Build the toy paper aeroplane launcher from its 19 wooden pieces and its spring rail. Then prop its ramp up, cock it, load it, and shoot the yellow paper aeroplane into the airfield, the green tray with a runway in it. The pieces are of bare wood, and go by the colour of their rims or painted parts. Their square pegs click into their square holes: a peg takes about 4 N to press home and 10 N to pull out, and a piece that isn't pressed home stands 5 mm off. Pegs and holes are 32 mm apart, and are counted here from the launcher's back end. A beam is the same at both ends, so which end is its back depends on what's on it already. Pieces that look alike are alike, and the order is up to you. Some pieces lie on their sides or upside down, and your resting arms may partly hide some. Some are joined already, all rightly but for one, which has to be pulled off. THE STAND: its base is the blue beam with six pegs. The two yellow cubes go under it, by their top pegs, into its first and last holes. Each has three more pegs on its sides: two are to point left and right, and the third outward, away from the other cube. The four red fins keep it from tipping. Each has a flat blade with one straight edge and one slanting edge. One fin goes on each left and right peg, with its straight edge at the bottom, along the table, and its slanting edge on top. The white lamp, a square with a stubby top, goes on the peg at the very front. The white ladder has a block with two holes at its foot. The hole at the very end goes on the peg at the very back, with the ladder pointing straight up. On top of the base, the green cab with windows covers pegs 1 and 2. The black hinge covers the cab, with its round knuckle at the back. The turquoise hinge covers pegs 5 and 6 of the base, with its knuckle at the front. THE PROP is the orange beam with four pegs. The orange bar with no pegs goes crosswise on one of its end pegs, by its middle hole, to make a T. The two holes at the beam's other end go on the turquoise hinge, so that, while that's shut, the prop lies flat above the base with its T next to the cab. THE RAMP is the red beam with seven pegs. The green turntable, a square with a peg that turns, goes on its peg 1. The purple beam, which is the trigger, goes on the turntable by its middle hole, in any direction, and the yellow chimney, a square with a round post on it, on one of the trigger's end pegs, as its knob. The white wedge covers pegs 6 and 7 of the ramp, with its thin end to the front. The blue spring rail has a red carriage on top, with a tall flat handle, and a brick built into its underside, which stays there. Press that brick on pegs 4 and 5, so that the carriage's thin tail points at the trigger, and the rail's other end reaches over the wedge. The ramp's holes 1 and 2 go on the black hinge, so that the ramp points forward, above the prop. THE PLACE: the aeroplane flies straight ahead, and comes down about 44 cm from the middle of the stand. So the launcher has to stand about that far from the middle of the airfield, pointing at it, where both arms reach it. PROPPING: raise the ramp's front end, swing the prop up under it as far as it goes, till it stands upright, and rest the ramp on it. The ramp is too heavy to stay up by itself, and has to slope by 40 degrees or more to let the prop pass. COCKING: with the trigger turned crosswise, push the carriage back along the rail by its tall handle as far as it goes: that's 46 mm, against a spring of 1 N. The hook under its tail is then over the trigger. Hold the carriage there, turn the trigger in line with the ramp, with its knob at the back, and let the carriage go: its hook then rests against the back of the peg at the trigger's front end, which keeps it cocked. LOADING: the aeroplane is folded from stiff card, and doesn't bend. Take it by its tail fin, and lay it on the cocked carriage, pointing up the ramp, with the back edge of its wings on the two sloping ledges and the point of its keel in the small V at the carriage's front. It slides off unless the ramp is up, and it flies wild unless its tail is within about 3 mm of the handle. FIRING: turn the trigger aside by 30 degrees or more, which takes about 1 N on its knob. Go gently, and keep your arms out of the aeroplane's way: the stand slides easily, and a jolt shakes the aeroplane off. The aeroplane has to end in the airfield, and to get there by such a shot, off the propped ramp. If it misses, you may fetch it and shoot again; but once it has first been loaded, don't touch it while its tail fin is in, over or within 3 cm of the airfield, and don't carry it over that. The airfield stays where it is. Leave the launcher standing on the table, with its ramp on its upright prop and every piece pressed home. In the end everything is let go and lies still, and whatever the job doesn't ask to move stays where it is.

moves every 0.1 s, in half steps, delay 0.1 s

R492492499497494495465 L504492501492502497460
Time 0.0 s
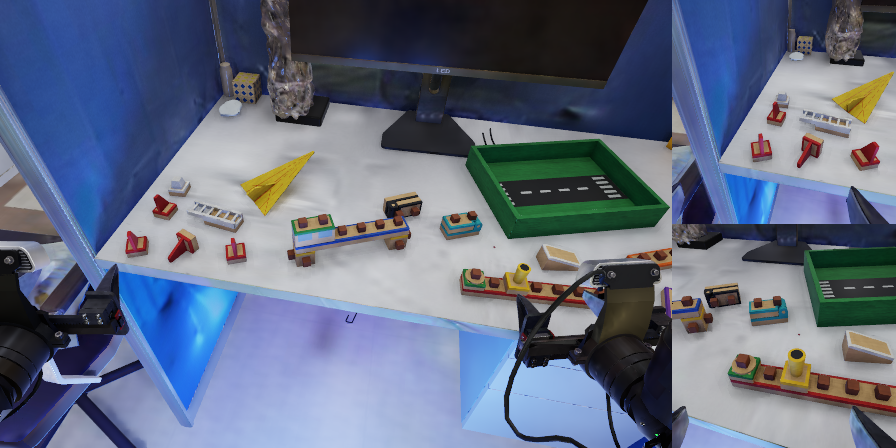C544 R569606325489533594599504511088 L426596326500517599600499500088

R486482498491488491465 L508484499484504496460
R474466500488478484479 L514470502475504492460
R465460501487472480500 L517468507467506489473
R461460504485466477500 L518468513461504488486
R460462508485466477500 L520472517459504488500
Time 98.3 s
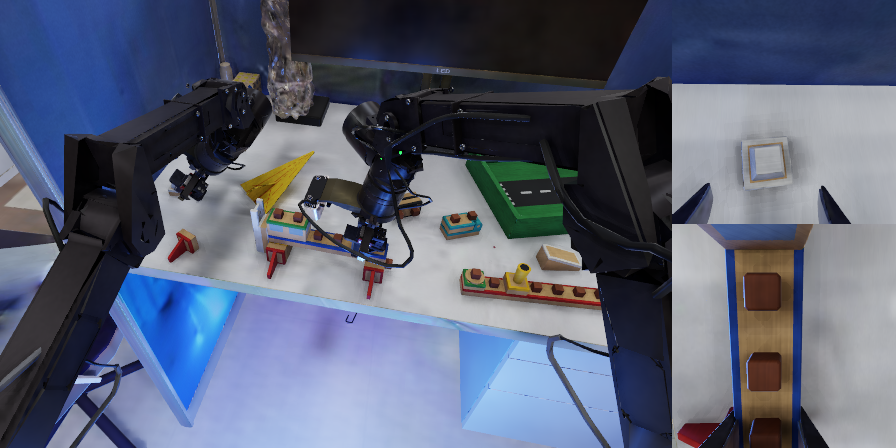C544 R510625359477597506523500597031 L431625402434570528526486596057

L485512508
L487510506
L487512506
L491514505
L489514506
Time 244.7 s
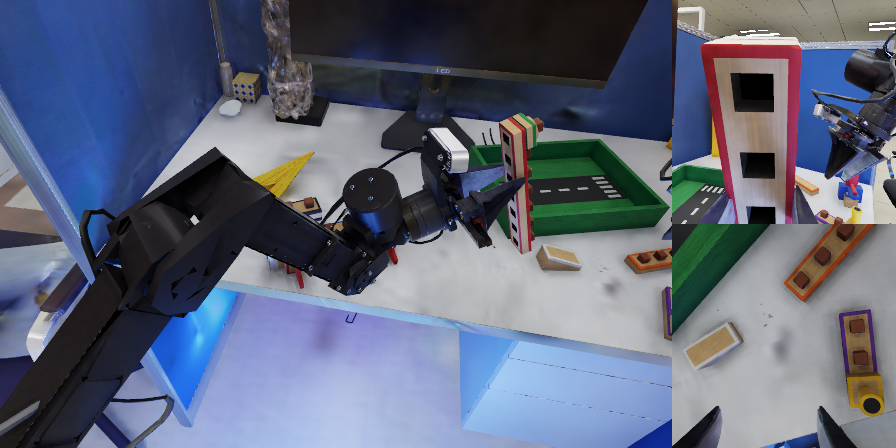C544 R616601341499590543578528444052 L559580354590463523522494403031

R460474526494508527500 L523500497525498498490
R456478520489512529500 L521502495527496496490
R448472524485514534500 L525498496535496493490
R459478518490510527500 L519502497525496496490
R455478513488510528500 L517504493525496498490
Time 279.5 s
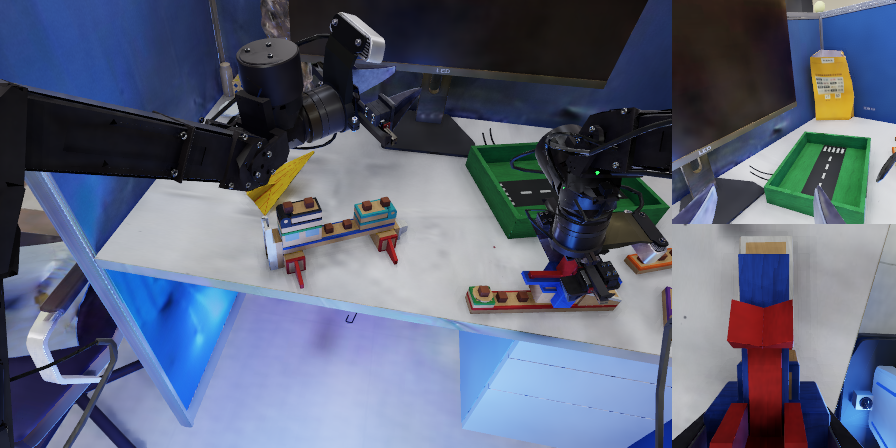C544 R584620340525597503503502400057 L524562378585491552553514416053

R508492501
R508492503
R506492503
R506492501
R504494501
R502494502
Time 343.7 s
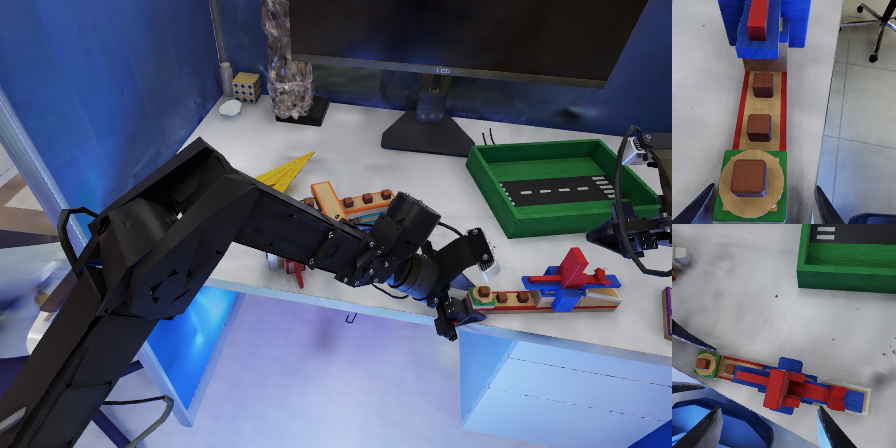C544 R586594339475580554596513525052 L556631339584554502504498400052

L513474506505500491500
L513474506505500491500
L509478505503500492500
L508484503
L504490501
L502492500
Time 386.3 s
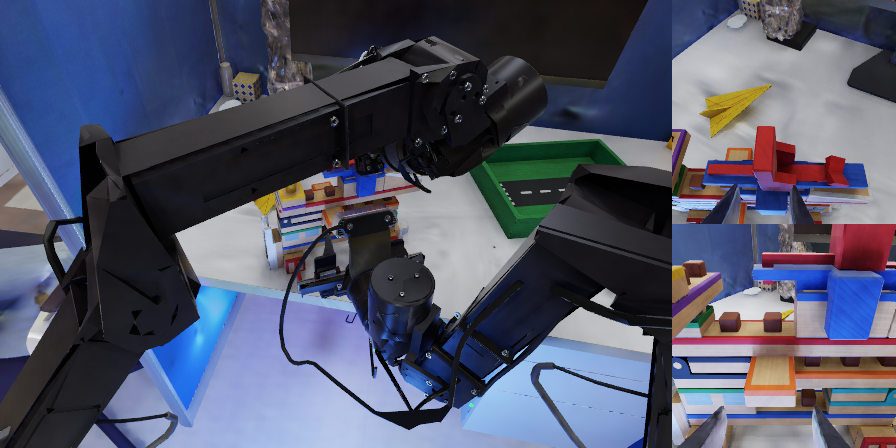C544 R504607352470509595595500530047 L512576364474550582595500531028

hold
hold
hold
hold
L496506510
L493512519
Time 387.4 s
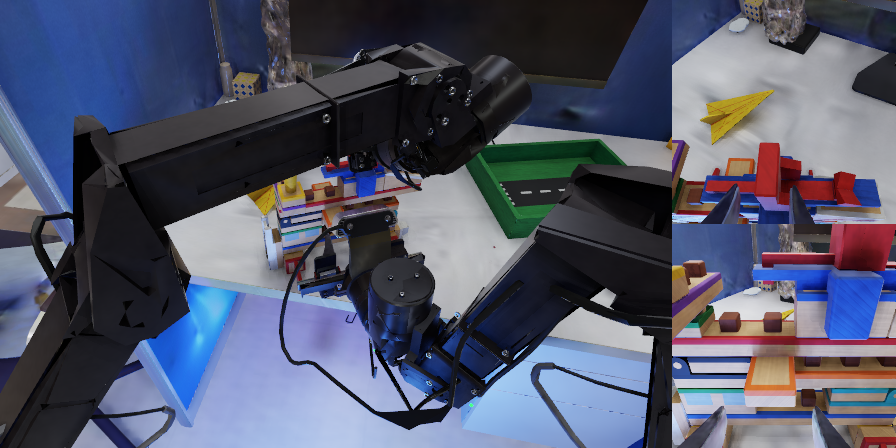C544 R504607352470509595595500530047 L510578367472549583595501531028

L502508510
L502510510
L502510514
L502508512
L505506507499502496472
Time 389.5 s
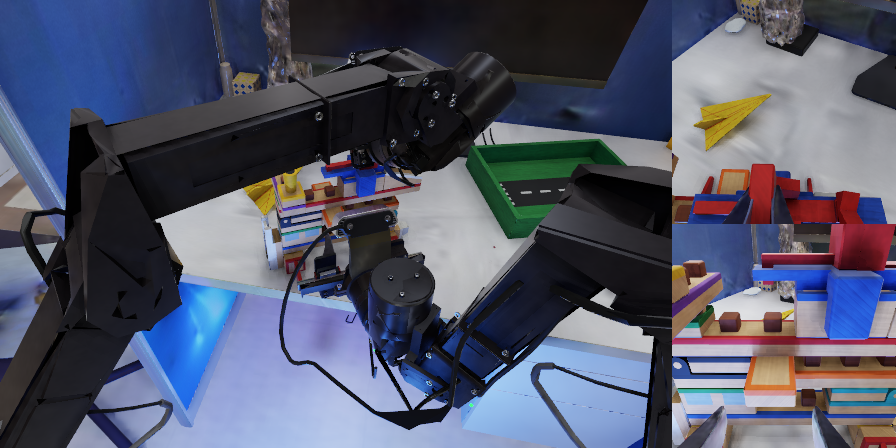C544 R504607352470509595595500530047 L509579371474549583595499530011

L479478493506500473490
L475468490511500465490
L471464491514500460490
L471466491514500460490
L469468491514500460490
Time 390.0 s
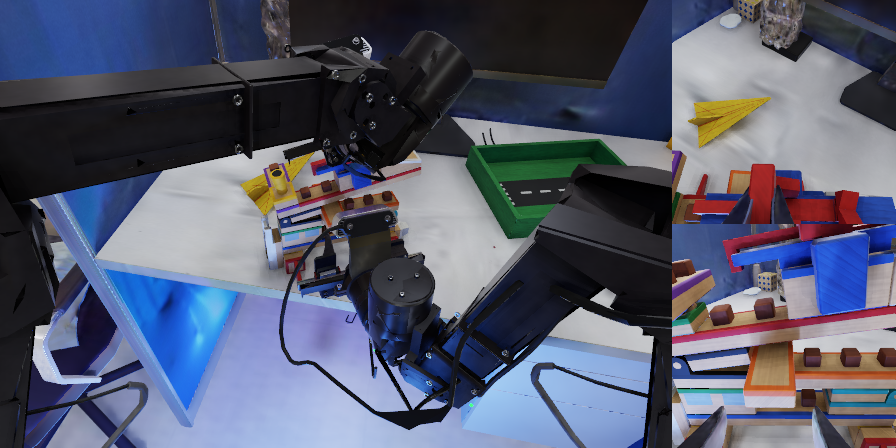C544 R504607352470509595595500530047 L502575368484549586593480529012

L467470491514498462490
L467472491512498461490
L463474490512498461490
L461478488514498462490
L465480489513498466490
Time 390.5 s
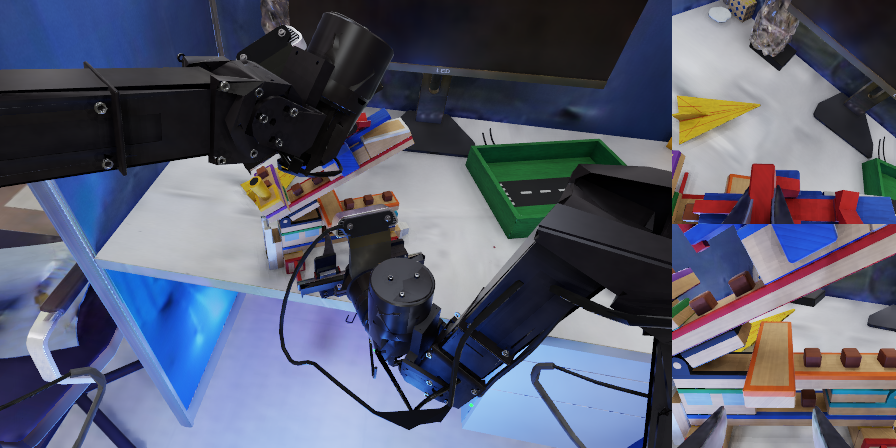C544 R504607352470509595595500530047 L492570365498544590584452526012

L479484495510498475490
L482488497507498479490
L480492497507498481490
L480492497507498481490
L484492498507498483490
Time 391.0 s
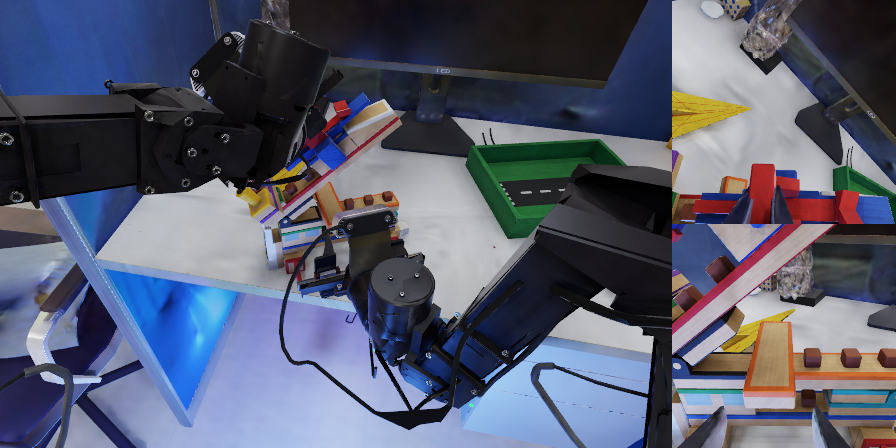C544 R504607352470509595595500530047 L486568363505539592574437523012

L490492498504498486490
L492492499504498488490
L488494498504498488490
L486496498504498486490
L490496498504498490490
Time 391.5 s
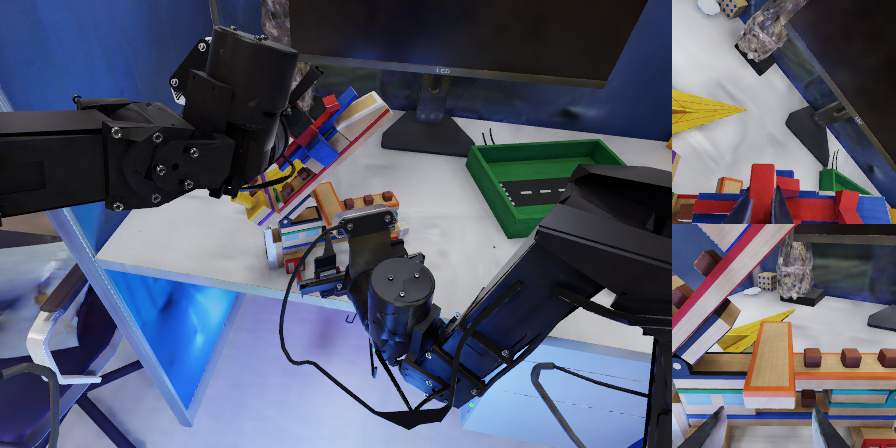C544 R504607352470509595595500530047 L483567362508536593568430521012

L496496499503498494490
hold
hold
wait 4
R496502510
R493504521502502502500
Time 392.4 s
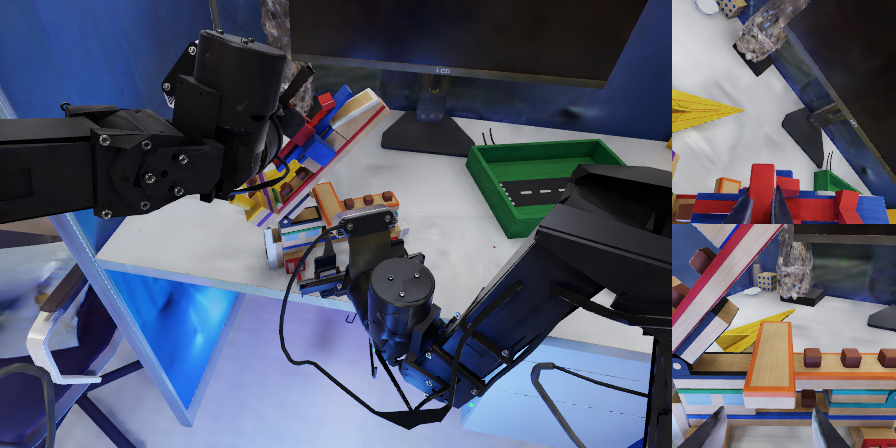C544 R504607352470509595595500530047 L482567362509535593566428520012

R496506516
R498502514
R495498517
R495500519
R496504510
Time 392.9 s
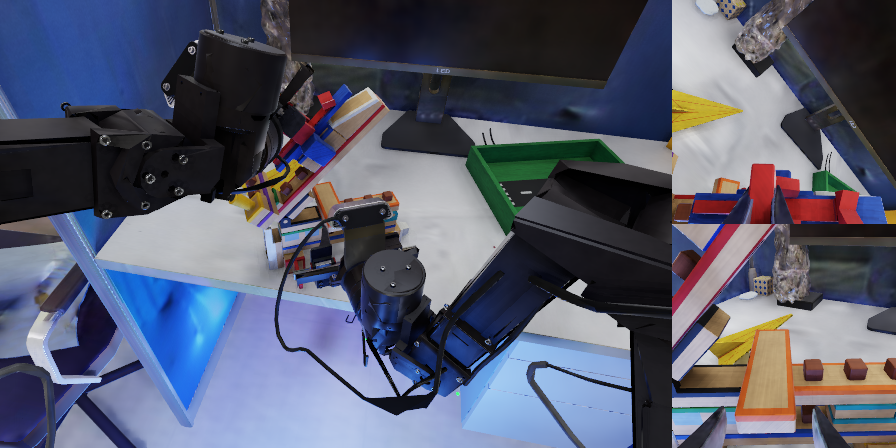C544 R503607357472507596596501528047 L482567362509534594566428520011

R496506510
R496506512
R496506516
R496506514
R497504508498498498460
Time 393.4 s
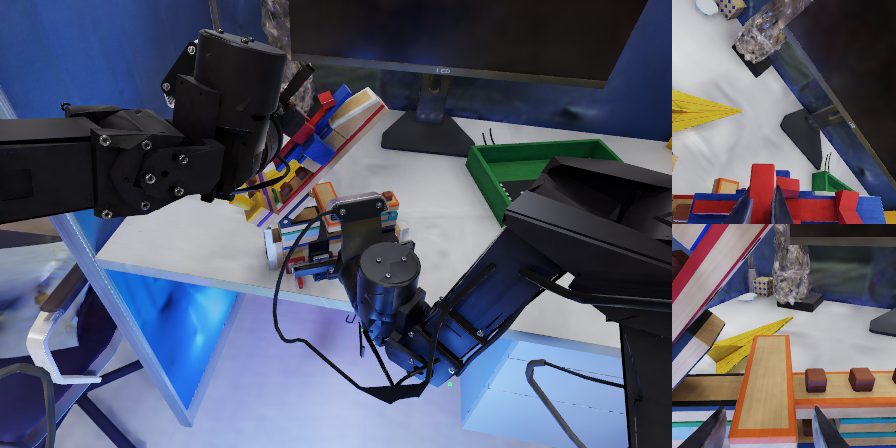C544 R502607360472507596596502528047 L482567362509534594566427520011

R498504502498498498460
R500504500498500498467
R502504500498500498470
R502504500498500498470
R500504500498500498470
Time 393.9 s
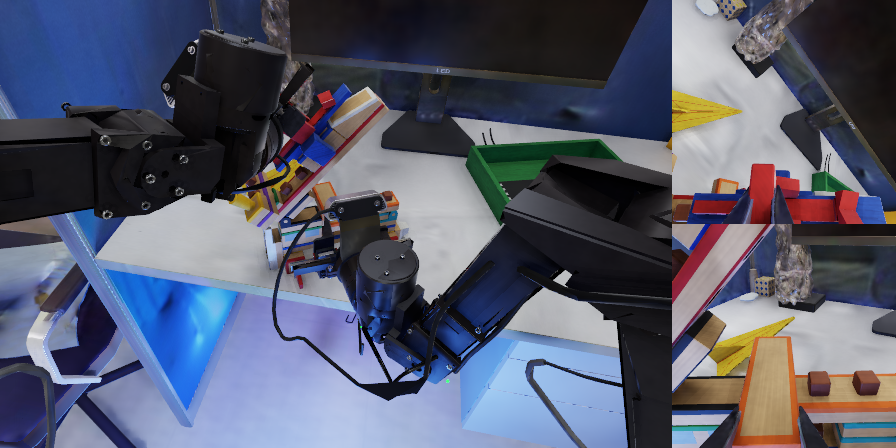C544 R501607360471507595596501529031 L482567362509534594566427520011

R502504500
R502504500
R502504500
R500504500
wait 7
R504496501497500508490
R506488501494500515490
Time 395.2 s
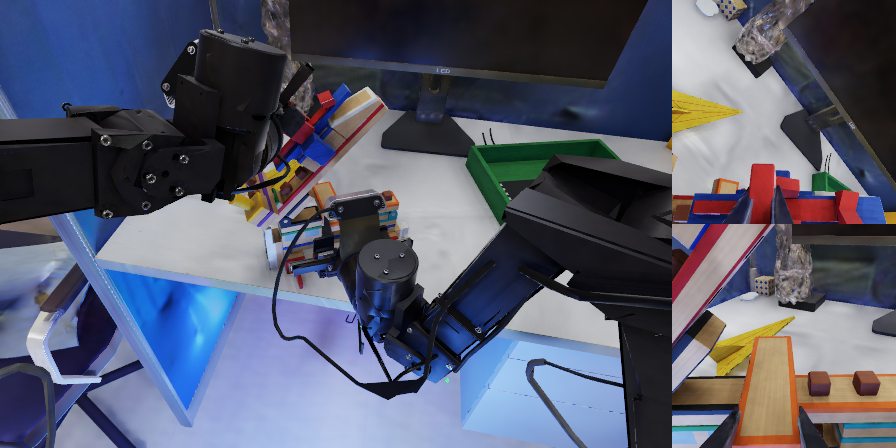C544 R501607360471508595596501529031 L482567362509534594566427520011

R510476502492500527490
R512466502490500537490
R516464502489500543490
R517464505489500543490
R519466505489500543490
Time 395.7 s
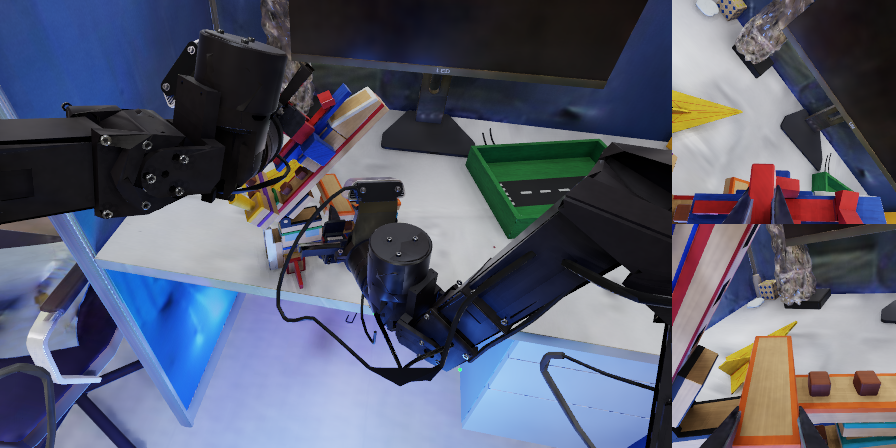C544 R504602361468509594593522529031 L482567362509534594566427520011

R519468505489500543490
R521470505489500543490
R523470506490500541490
R523472506490500541490
R525474506490500541490
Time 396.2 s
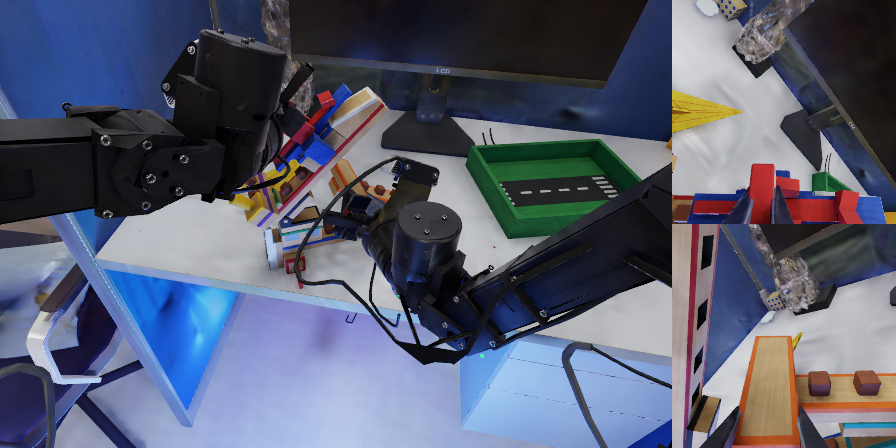C544 R508596362466508594583550526031 L482567362509534594566427520011

R527478506490500541490
R527478506490500541490
R527480506490500541490
R529482507490500539490
R529486507490500539490
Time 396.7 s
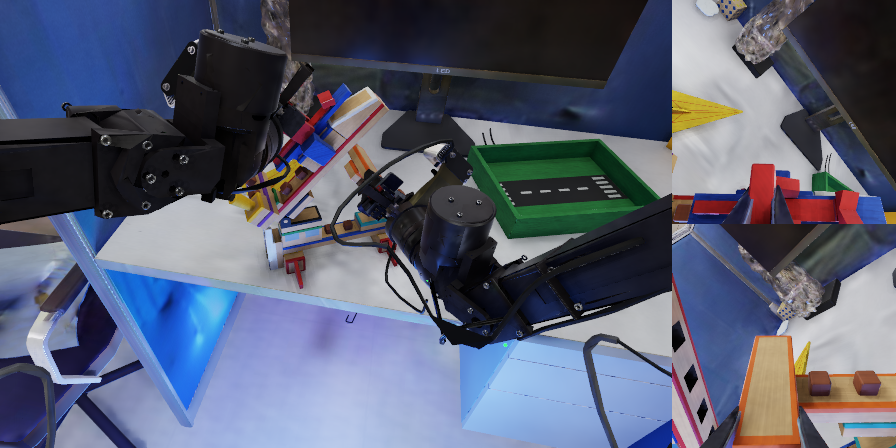C544 R515591364464506593564574520031 L482567362509534594566427520011

R529488507490500539490
R529488507490498539490
R531490507490498541490
R531494507490498541490
R531496507490500539490
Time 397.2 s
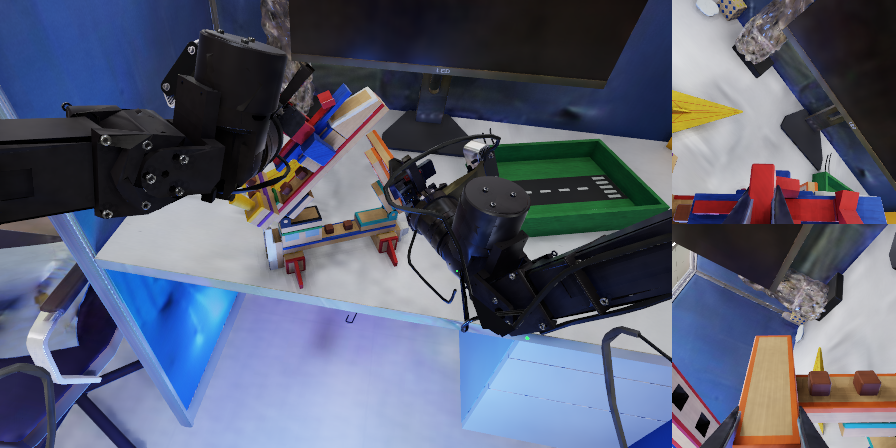C544 R523589367463503593540591513031 L482567362509534594566427520011

R529498507490500539490
R529500507488498539490
R531502509488498539490 L508500503499500506490
R529502509490498539490 L517502505496500512490
R523504506493500531490 L523502506496500516490
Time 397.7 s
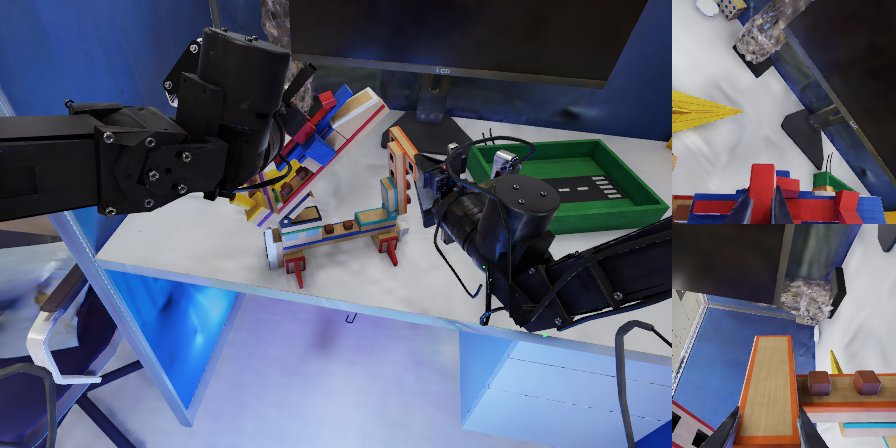C544 R530589369463501593513599504031 L483567362508535593567429521011

R520504503494500527490 L525502506495500517490
R510500502498498516490 L527504506495500519490
R502500500499498508490 L525504506495500519490
L525506506495500517490
L525506506495500517490
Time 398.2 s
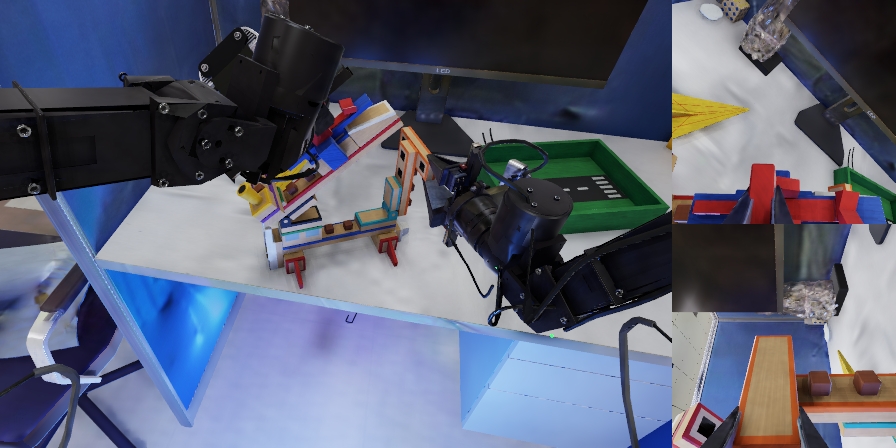C544 R534589370463500593500600500031 L489567364503540592577441524011

L525506506495500519490
L523508506495500517490
L516504502496500512490
L512504502496500510490
L514506502496500510490
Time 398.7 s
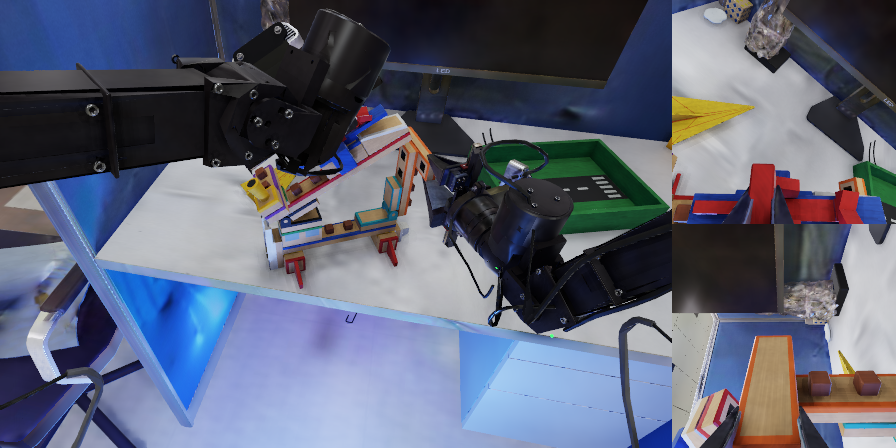C544 R534589370463500593499600500031 L494569365497543590584452526011

L516506502496500512490
L512504502499500508490
L510504502499500508490
L512506502496500510490
L512504502496500510490
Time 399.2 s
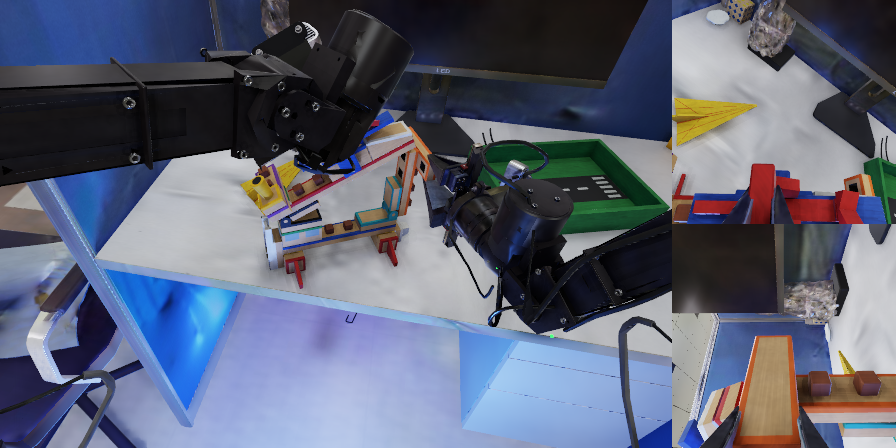C544 R534590370463500593499600500031 L497570366494545589587459527011

L506502501
L504504499
L504504499
L504504499
L504504501
L504504501
L504502501
L502502500
hold
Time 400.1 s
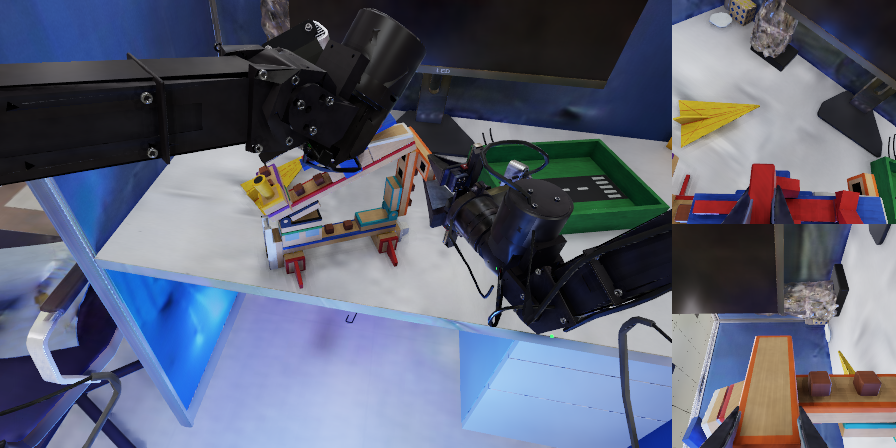C544 R534590370463500593499600500030 L497570367492546589588462527012

hold
R500498500500500500523 L502502500500500498523
R500498500500500500523 L502502500500500498523
R500498500500500500519 L498500500502500500517
R502494500 L490488502
R502494500 L488486502504496501500
R500494500 L490486502
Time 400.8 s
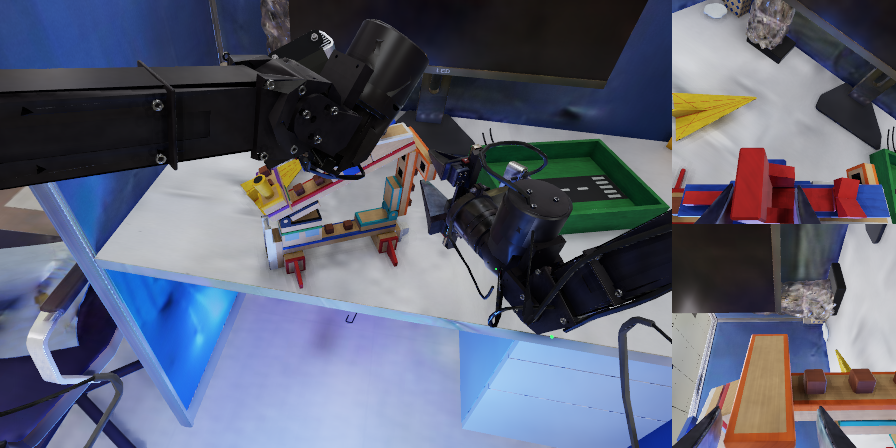C544 R534590370463501593499600499052 L499572366494547588588461526033

R502494500 L494490501
R512496478 L497478483
R519498456 L499462467
R507484442500502510500 L494460471490502496500
R489470438499504520500 L484472485479504493500
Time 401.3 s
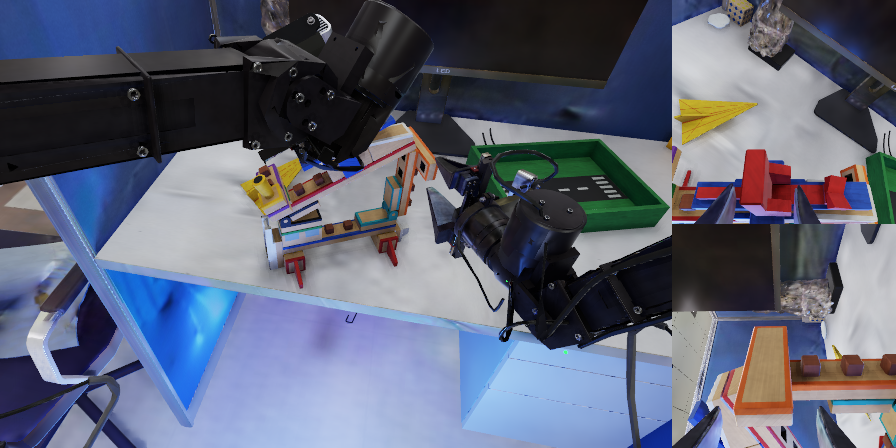C544 R536590364463501593498600499052 L498566363494546589588461526033

R485472451497504520500 L483490491479504495500
R482476461492504525500 L476500498473506492500
R474474460489504533500 L471506504466508487500
R469470465488502539500 L470510499460508484500
R474472474488500541500 L466518495458506483500
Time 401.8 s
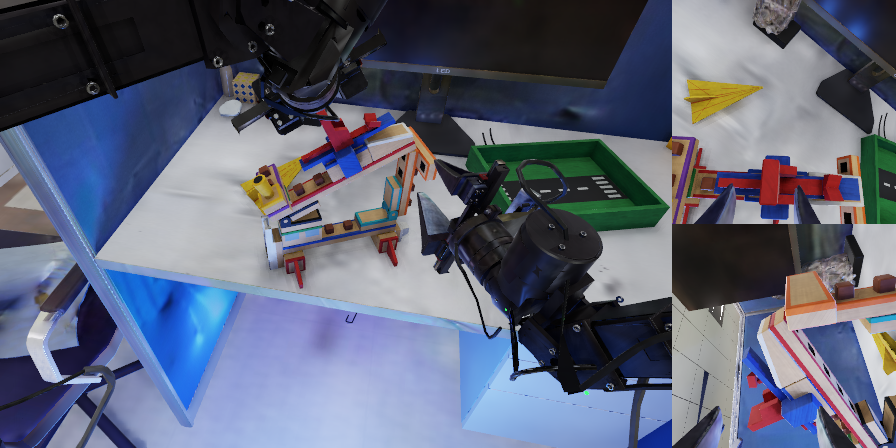C544 R530581352464495593477597497052 L492560363501561579586459531033

R476474486488496541475 L470528487458506483500
R475472492490494541475 L472532482458506483500
R472472500490492541486 L475536478458504481500
R471472502490490539500 L475538476458502481500
R469476507488492539500 L480540473459500479500
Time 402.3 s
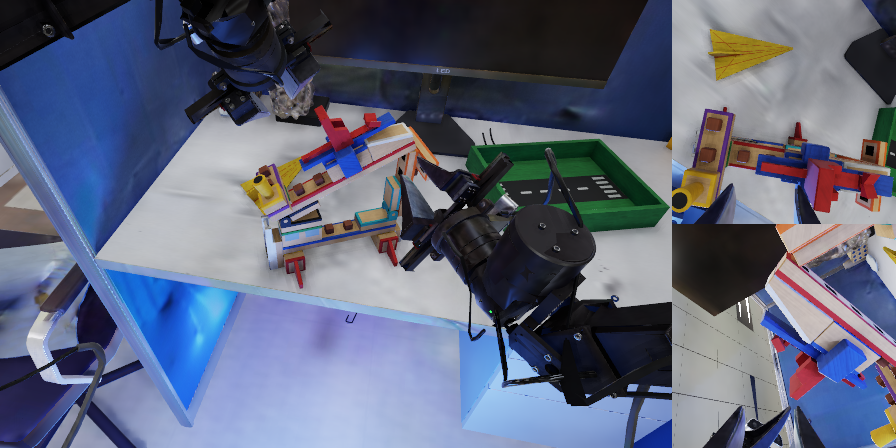C544 R523574349461490592448585488028 L483564362512581557580458542033

R462482508486494540500 L480540471459498479500
R460488512482496540500 L483540469459496479500
R459488516482498540500 L485540467459494479500
R455494519480502537500 L487536468461494478500
R453502519478506535500 L489532468463494478500
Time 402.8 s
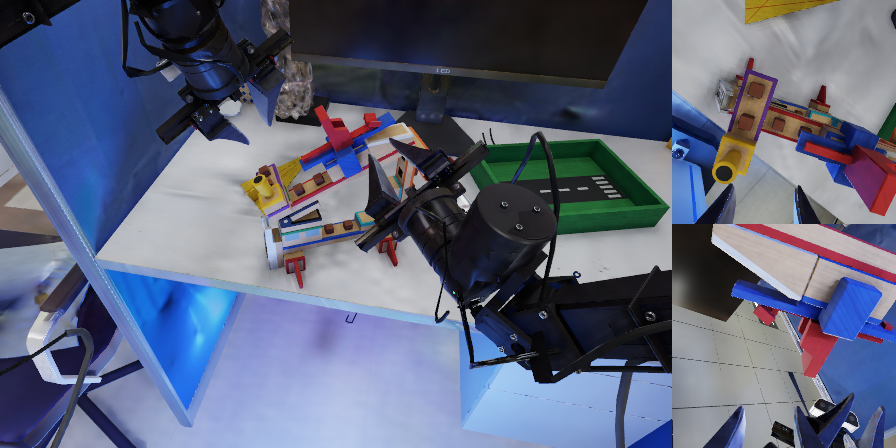C544 R513569351461488591426563476028 L477571357524591533572460557033

R470504512484506524500 L496522475474496484500
R476506510489504519500 L499516478478496486500
R476504510489504517500 L499514480480496487500
R474504508489504517500 L497512481479496489500
R481504507492504515500 L498510484481496489500
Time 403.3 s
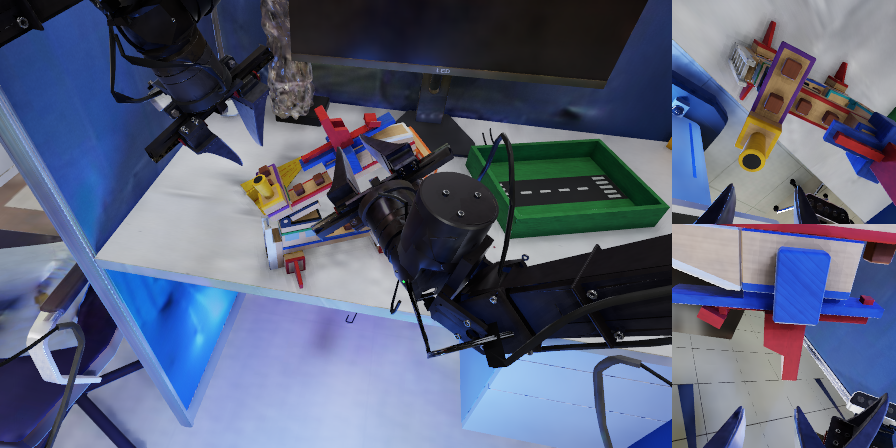C544 R505570354465491593415546473028 L475575352533593519565463566033

R486506510495504509500 L504512486487498492500
R490502513497502506500 L508516489489500494500
R492498515 L511516492491500495500
R492500515497502504500 L511516496493498495500
R490502515 L511518496493498495500
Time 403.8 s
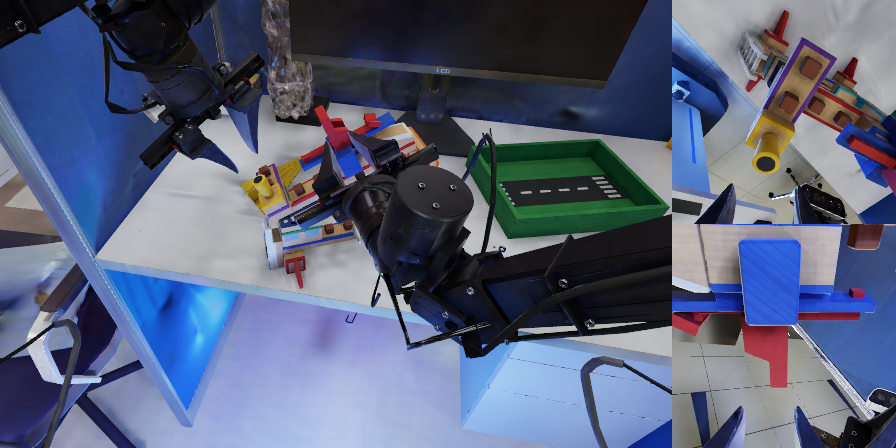C544 R502570356467491594412540473028 L474577351535593514563465570033

R495504509 L509512495495500495500
R499504506 L507506495495500495500
R501502504 L507502495
R499502504 L505502495
L505502495
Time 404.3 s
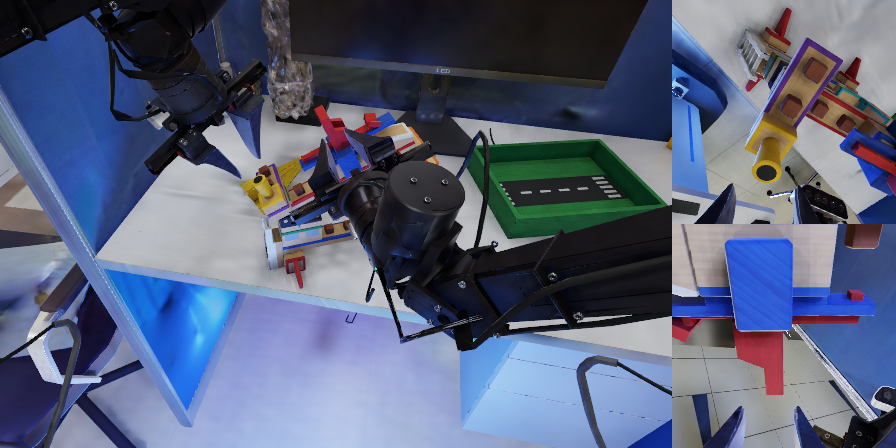C544 R501570357467492594412539473028 L474579351536592513562466571033

L505502495
L505504495
L503504496
hold
hold
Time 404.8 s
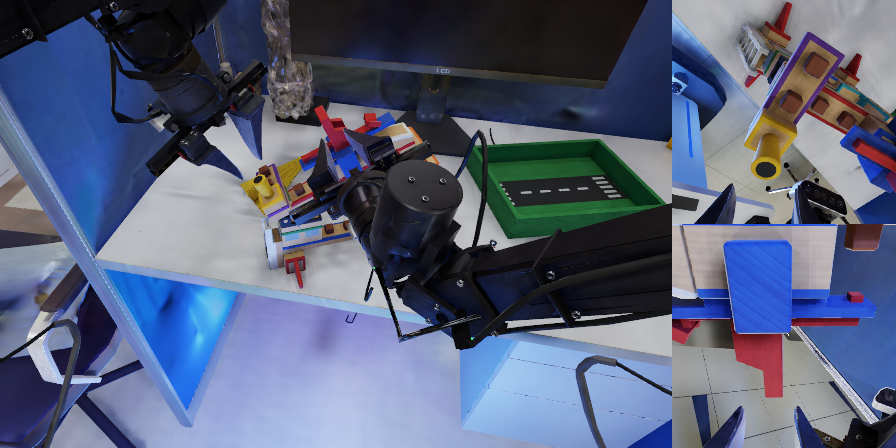C544 R500570357468492594412539473028 L475579351537592512561466571033

hold
R496498512 L504512501
R493498521 L508522503
R494498515 L509516505
R492500513 L509514507
R490498515 L509516507
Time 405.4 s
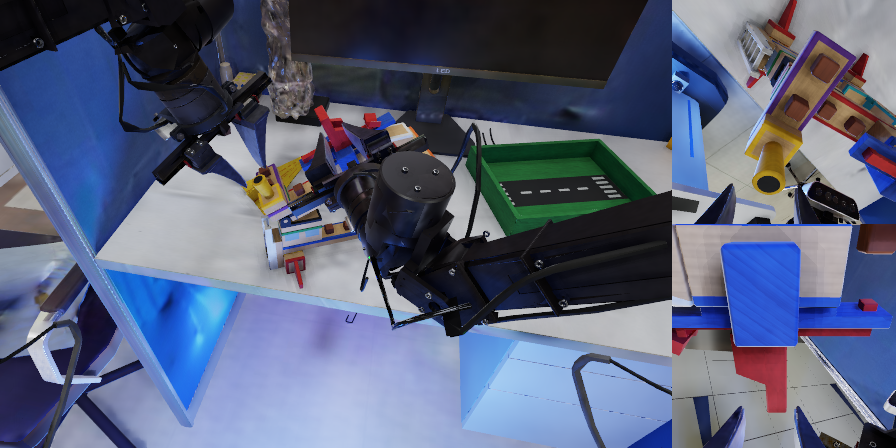C544 R500570361469492595412539474028 L476582351537592511561467572033

R489498517 L509516505
R493498509 L505510505
R493500507 L505510505
R492500511 L505510507
R492498513 L507512507
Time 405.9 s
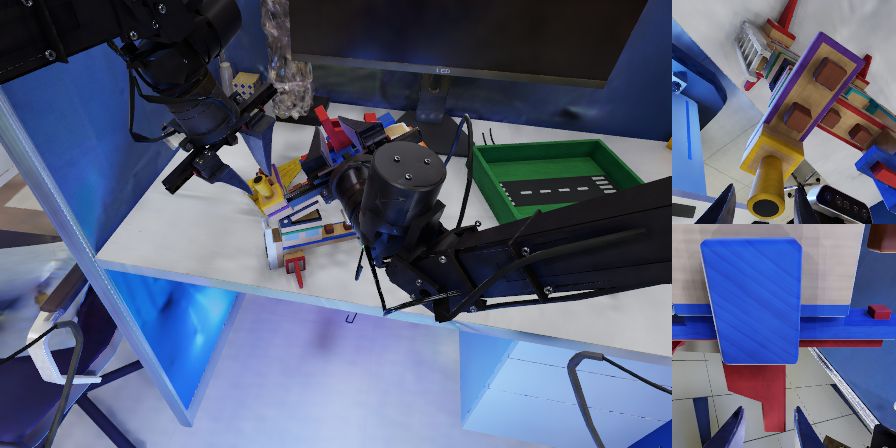C544 R499569364469492595412539474028 L477585351537592511561467572033

R492498511 L505512507
R493498505500496500472 L503508505502500500467
R496500501500496500472 L501502504502500500467
R496500499500498500486 L501500504502500500481
R498498500500500500489 L500500502502500500483
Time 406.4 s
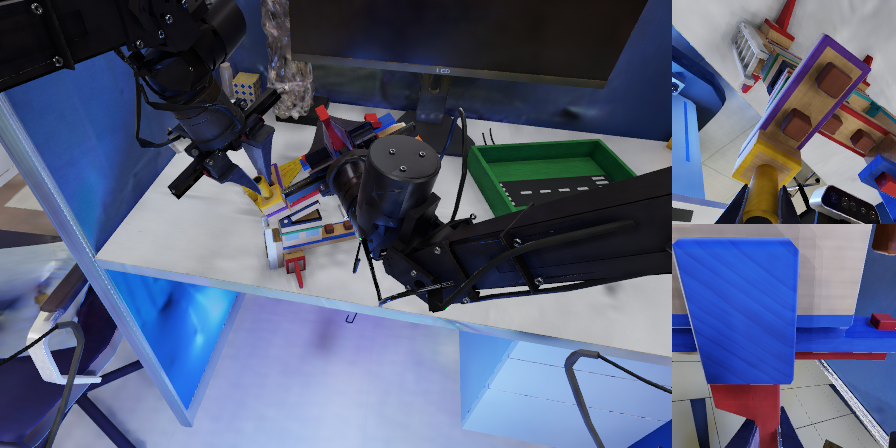C544 R498570366468493594412539473011 L478587352538592511561466572018

R500498500500500500489 L500500502502500500483
R500498500500500500489 L501500504502500500483
L501500504
L500500502
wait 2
R488502496 L499502504506508503490
R477506492 L497502504510516504490
R469510489 L494504501514526504490
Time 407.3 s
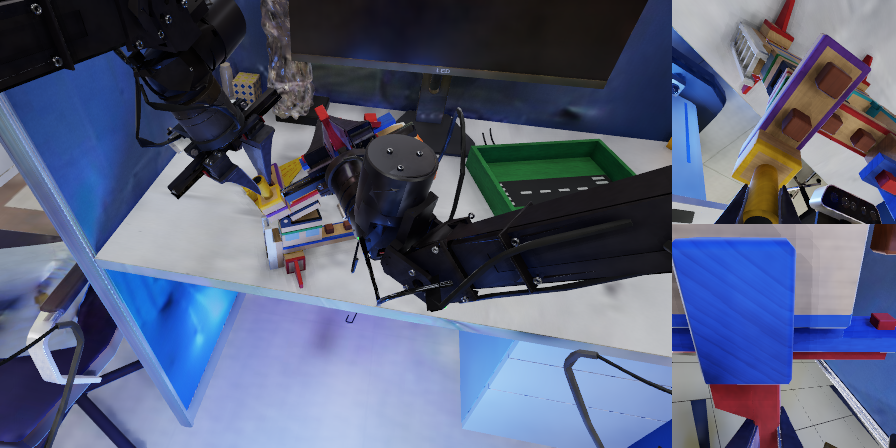C544 R497570366468493595412539473011 L478587352537592511563466570017

R470510487 L492504501516534504490
R472510488 L491504503516536504490
R469510489 L491504503516536504490
R469510489 L491504503516536504490
R472510488 L491504503516536504490
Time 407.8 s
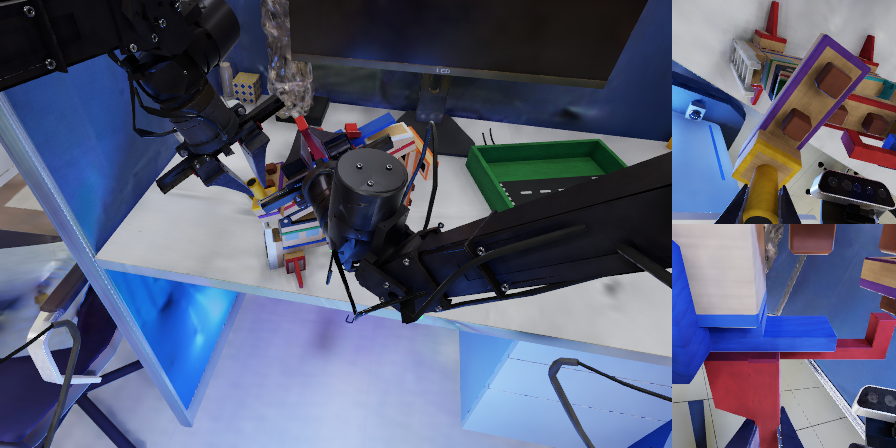C544 R490573364468493595412539473011 L476588351537592512579462549017

R483506491 L491504503516536504490
R491502495 L491504503516536504490
R494500497 L491504505516536504490
R494500497 L491504505516536504490
R496500497 L491502505516536504490
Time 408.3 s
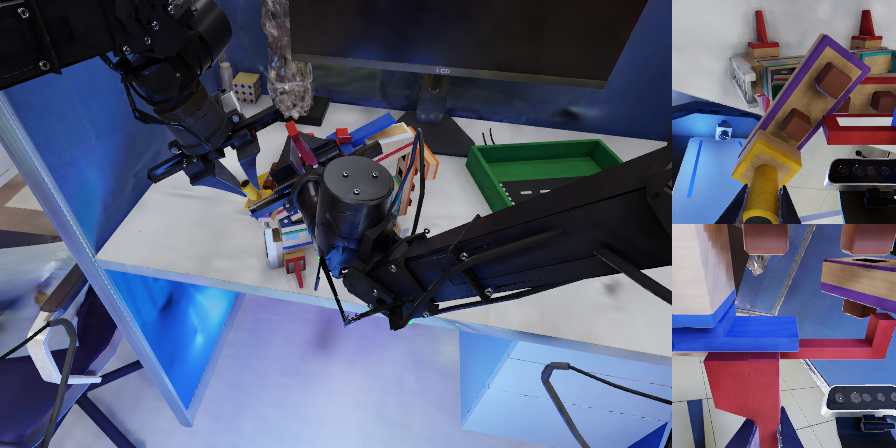C544 R488574363468493595412539473011 L474589352537592512590462521017

R496500497 L491502505516536504490
R496500497 L493502507516536504490
R496500497 L493502507516536504490
L493502507516538502490
L493502507514538502490
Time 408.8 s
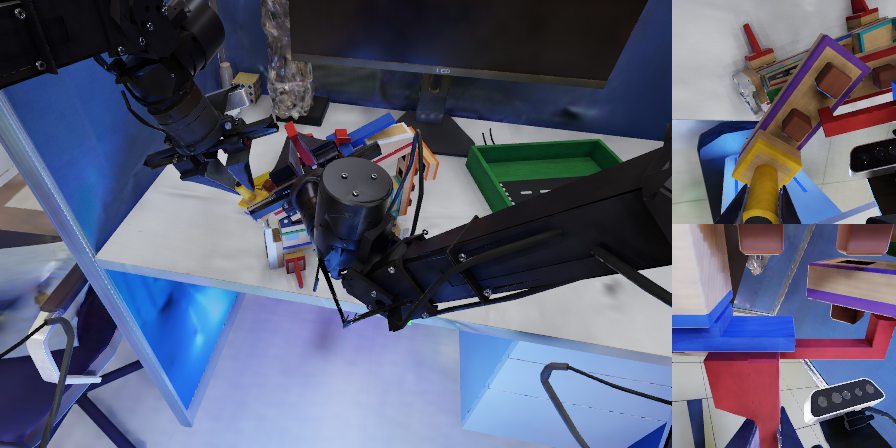C544 R488574363468493595412539473011 L472590353536592512593464492017

L495502507514536504490
L495502507514536504490
L495500507516536504490
L495500509514536504490
L496500510514536504490
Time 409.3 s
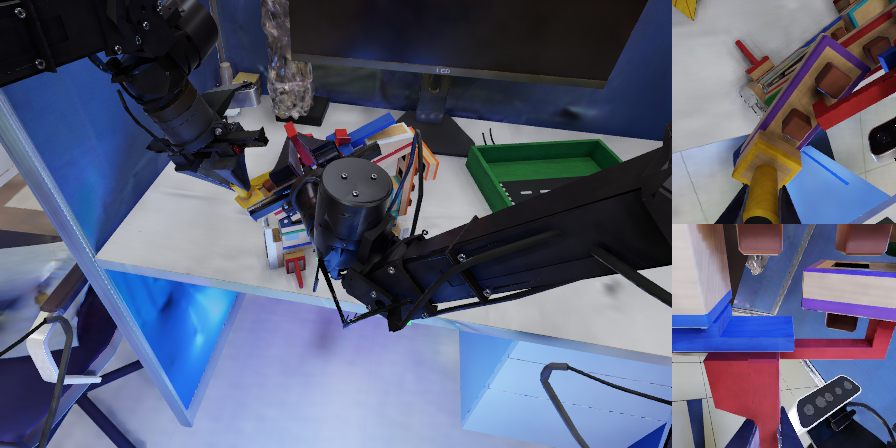C544 R488574363468493595412539473011 L470590355536592512588470463017

L497500508514536502490
L497500508516536502490
L498500510514536504490
L499500508512532504490
L499500506510526502490
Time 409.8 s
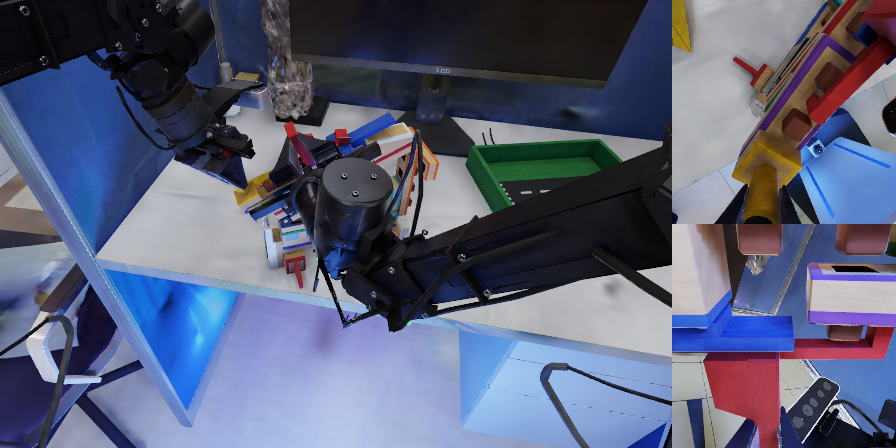C544 R488574363468493595412539473011 L469590357536592512576478439017

L502500502506516501490
L502500500502508498490
R504496501
R510494502
R510494504
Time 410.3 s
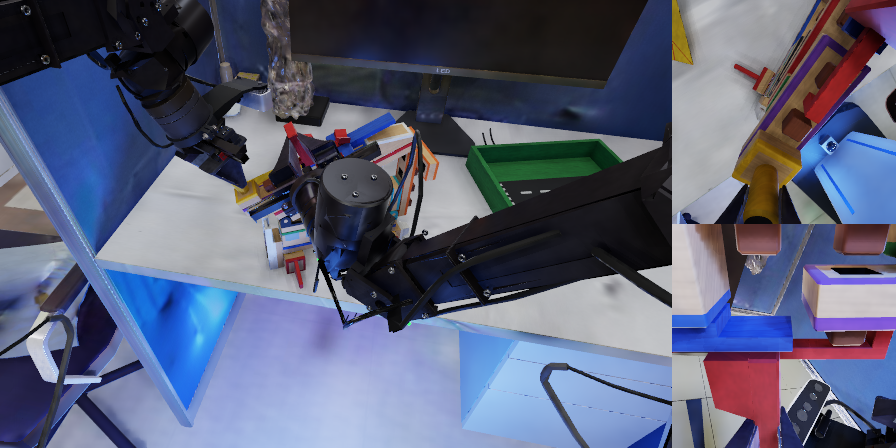C544 R488574363468493594412539473011 L468590357537592513571482432017

R508496503
R504498501
R504498503
R504498503
R504498503
R502498500
hold
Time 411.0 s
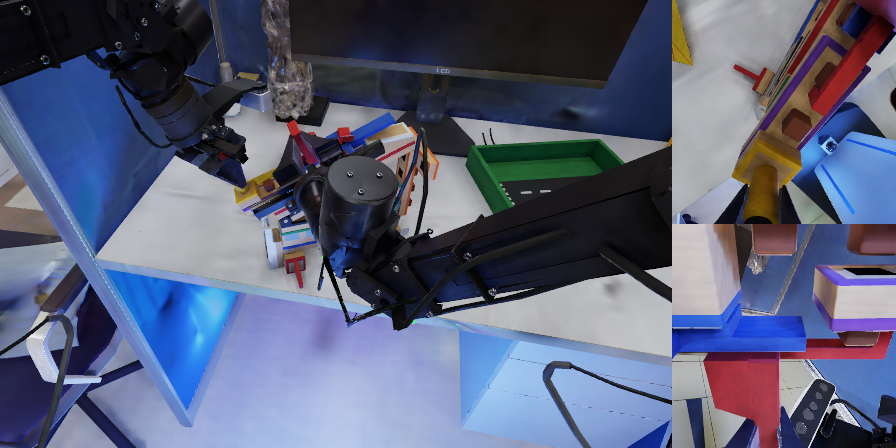C544 R489574363468493594412539473011 L468590357537592513570481431017

hold
R502498500500500500523 L502498498498500500521
R502498500500500500523 L502498498498500500521
R502500502500500500517 L500500498498500500515
R508506503 L494498499
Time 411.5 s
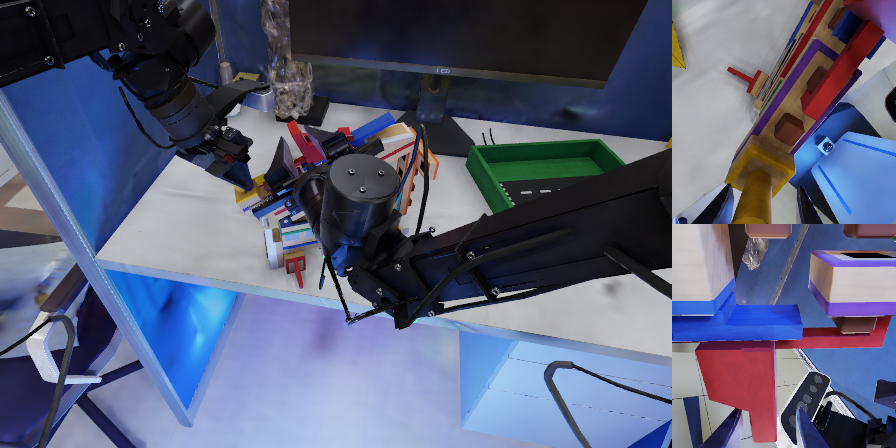C544 R488573363466492594413539471031 L470591357539592511569479431036

R508504503 L494498501
R506504503 L494498501
R506502503 L494498501
R511494481 L488474498
R517484458 L484450498
